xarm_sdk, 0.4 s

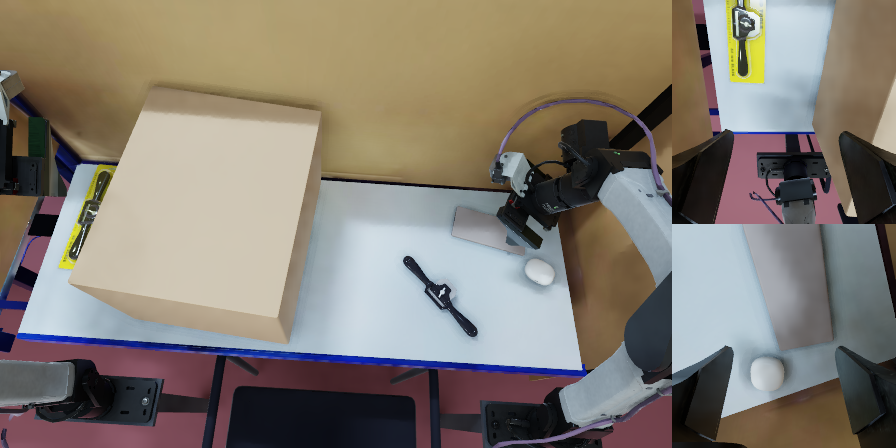R 369 -364 99, 16 37 -91, 90 -44 -2, 87. L 274 440 307, 43 -1 -90, 0 -100 2, 87. Camera 1 -5 860, 40 0 -91, 6 -100 3
right.set_servo_cartesian([369.0, -364.0, 98.5, -178.5, -23.8, 63.1])
right.set_gripper_position(850)
left.set_servo_cartesian([273.9, 440.2, 307.2, 179.0, -25.7, 0.5])
left.set_gripper_position(850)

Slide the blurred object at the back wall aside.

right.set_servo_cartesian([382.1, -342.2, 64.2, -178.7, -27.7, 75.1])
